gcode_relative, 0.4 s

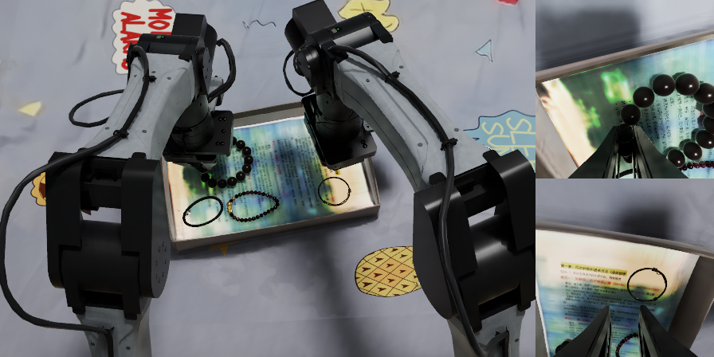R 386 -47 336, 0 0 -100, -96 -29 0, 24. L 408 141 290, -3 -1 -100, -7 -100 1, 14. Camera 0 18 1122, 41 3 -91, -3 -100 -5

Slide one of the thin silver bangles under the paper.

T1 G91 G1 X0.6 Y0.8 Z-11.9 A0.3 B0.5 C-1.6 S23.5
T2 G91 G1 X0.0 Y0.0 Z0.0 A0.0 B0.0 C0.0 S10.2
